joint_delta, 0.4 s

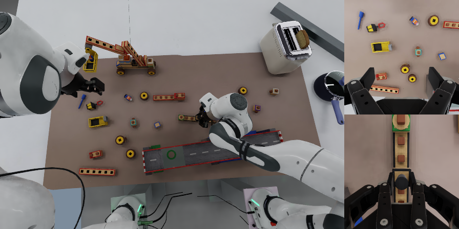R joints 12 15 21 -118 10 143 -56, 504 -29 52, 4 26 -97, 99 -13 0, 31. L joints 0 -1 -2 -86 1 87 -1, 549 434 371, 2 3 -100, 5 -100 -2, 87. Camera 324 140 934, 23 -2 -97, -5 -100 1

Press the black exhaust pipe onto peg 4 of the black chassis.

R501505499498498507502470
